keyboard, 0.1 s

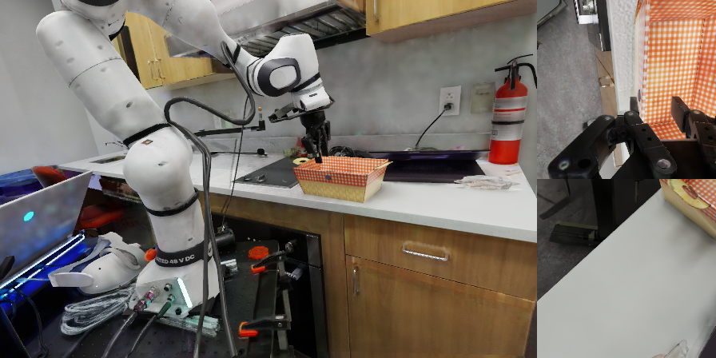R 144 183 800, 17 97 19, 61 -25 75, 40. Camera 527, -3 28 96, 99 12 0

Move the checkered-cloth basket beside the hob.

esc
